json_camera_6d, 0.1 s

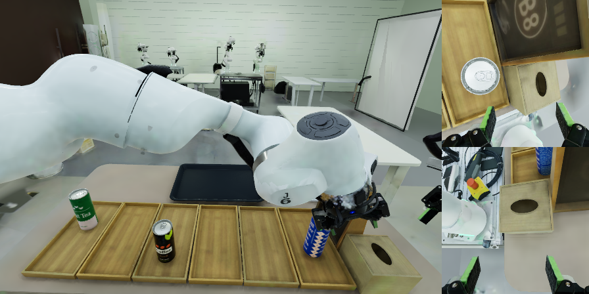R 527 207 488, -53 83 18, 3 -20 98, 84. L 318 197 494, 49 67 57, 87 -34 -34, 84. Camera 558, 2 -90 -44
{"right": {"position": [0.527, 0.207, 0.488], "rotation": [-0.846, -0.527, -0.085, 0.026, -0.200, 0.979], "gripper": 0.084}, "left": {"position": [0.318, 0.197, 0.494], "rotation": [0.035, -0.661, 0.750, 0.874, -0.344, -0.343], "gripper": 0.084}}

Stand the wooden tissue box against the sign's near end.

{"right": {"position": [0.529, 0.206, 0.488], "rotation": [-0.848, -0.523, -0.081, 0.027, -0.196, 0.980], "gripper": 0.084}, "left": {"position": [0.317, 0.197, 0.492], "rotation": [0.039, -0.660, 0.751, 0.872, -0.344, -0.348], "gripper": 0.084}}
